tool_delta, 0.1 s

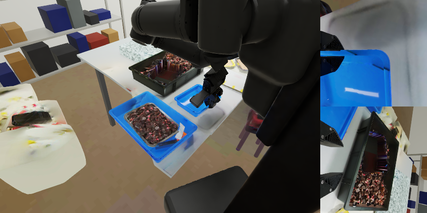R 367 444 913, -78 54 31, 37 1 93, 50. L 258 615 691, 14 93 34, -66 -17 73, 11. Camera 657, 0 67 74, 100 0 0

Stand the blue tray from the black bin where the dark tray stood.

R500500500500500500501 L499502501500500500489
